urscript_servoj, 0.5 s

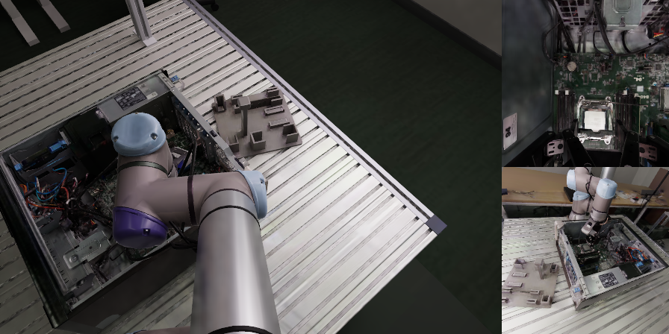R joints 58 -105 141 -127 -90 58, 333 -49 81, 0 0 -100, 100 0 0, 59. Camera -10 5 824, 38 -31 -87, -62 -79 1
servoj([1.0118, -1.8260, 2.4655, -2.2163, -1.5643, 1.0077])
rq_move(74)

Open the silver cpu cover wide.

servoj([0.9422, -1.7839, 2.4773, -2.2697, -1.5638, 0.9376])
rq_move(27)
